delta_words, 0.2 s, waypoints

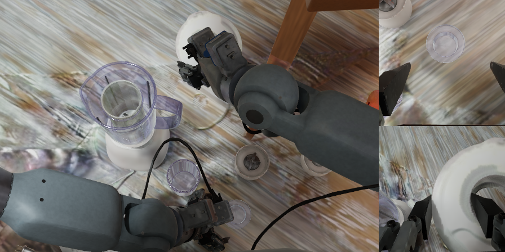R 0 921 414, -39 74 55, 81 -1 59, 45. L 71 1119 114, 47 87 16, 32 0 -95, 88. Camera 1218, 0 96 28, 100 0 0

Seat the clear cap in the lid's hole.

R left 22 up 77 near 17 ccw 3 tipright 2 close 13 L right 0 close 1
